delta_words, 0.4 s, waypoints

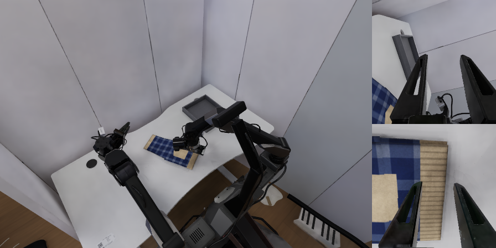R 41 976 654, 12 94 32, 93 1 -37, 34. L -302 783 680, 38 -4 92, 25 -96 -15, 34. Camera 1019, -1 75 66, 100 2 0

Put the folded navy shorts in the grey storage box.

R right 2 down 25 away 2 tipright 1 open 1 L right 0 open 1
